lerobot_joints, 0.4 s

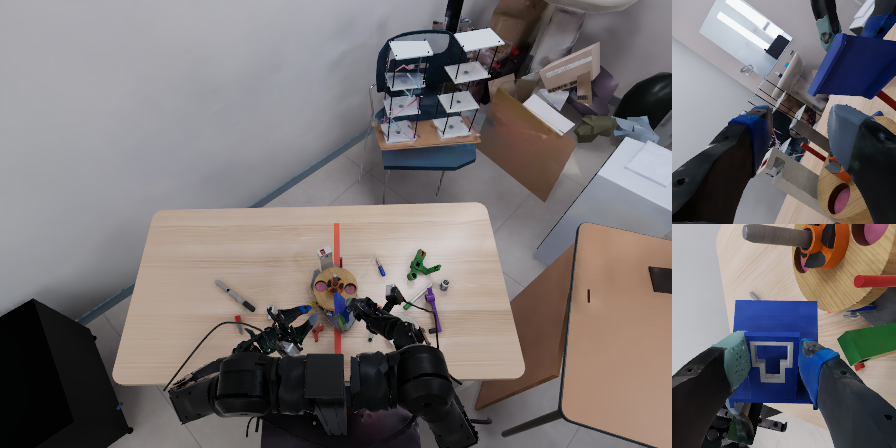R joints -21 24 -10 115 82 -17 -33, 246 -46 182, 60 63 -49, -19 -49 -85, 28. L joints -2 -46 54 77 10 31 -56, 222 60 195, 49 -85 19, -40 -42 -81, 29. Camera -131 -18 1224, 52 1 -86, -2 -100 -2
{"right_j1.pos": -20.9, "right_j2.pos": 24.1, "right_j3.pos": -10.2, "right_j4.pos": 114.5, "right_j5.pos": 82.3, "right_j6.pos": -16.7, "right_j7.pos": -32.7, "right_grip.pos": 30, "left_j1.pos": -1.8, "left_j2.pos": -46.0, "left_j3.pos": 53.5, "left_j4.pos": 77.1, "left_j5.pos": 10.4, "left_j6.pos": 31.3, "left_j7.pos": -56.4, "left_grip.pos": 31}

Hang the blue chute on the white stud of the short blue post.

{"right_j1.pos": -20.2, "right_j2.pos": 16.4, "right_j3.pos": -8.2, "right_j4.pos": 114.5, "right_j5.pos": 81.5, "right_j6.pos": -19.7, "right_j7.pos": -34.5, "right_grip.pos": 16, "left_j1.pos": -0.3, "left_j2.pos": -43.6, "left_j3.pos": 50.0, "left_j4.pos": 76.8, "left_j5.pos": 17.7, "left_j6.pos": 34.5, "left_j7.pos": -53.9, "left_grip.pos": 22}
